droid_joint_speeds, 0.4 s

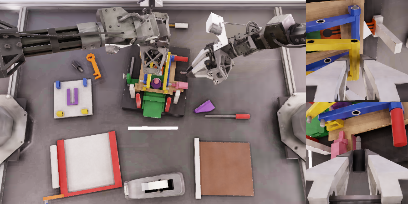R joints -47 9 47 90 46 -99, 153 -117 65, -21 79 -57, 85 -14 -51, 14. L joints 18 26 -10 13 63 -158, 194 -15 113, 25 -14 -96, 95 -14 27, 12. Camera -161 14 798, 30 -2 -96, -1 -100 1

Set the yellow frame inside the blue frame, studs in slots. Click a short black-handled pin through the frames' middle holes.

[0.00, 0.00, -0.01, -0.01, 0.01, 0.02, 0.99, -0.05, 0.08, -0.09, 0.04, 0.09, -0.06, 1.00]
